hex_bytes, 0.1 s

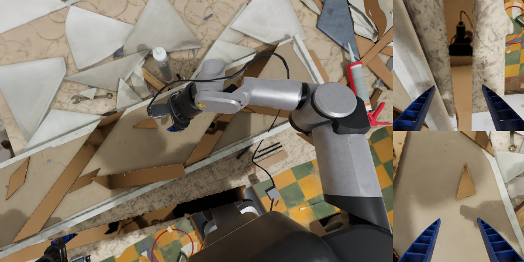R -110 661 108, -54 83 -17, -23 5 97, 63. L -460 691 -376, -1 100 1, 24 1 -97, 79. Camera 795, 0 100 10, 100 0 0

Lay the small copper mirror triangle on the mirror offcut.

8E684A89E7D777580B62180C7DB8AF81F80A814372
